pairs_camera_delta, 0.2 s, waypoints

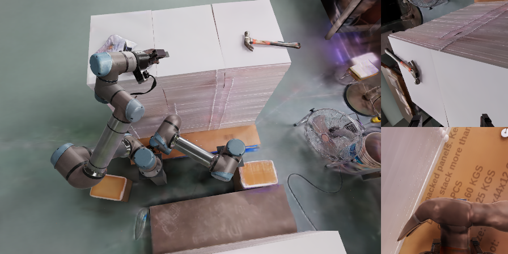R -321 152 1984, -12 12 99, 50 87 -5, 34. L -127 -308 951, 60 -32 73, -72 19 67, 65. Camera 2097, 0 -38 -92

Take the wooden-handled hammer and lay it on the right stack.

R: position x=+6 y=-18 z=-90 rotation rx=+0.1 ry=-9.7 rz=+6.2 grip=-34 | L: position x=-20 y=+23 z=+17 rotation rx=-4.3 ry=-0.8 rz=-0.6 grip=-1
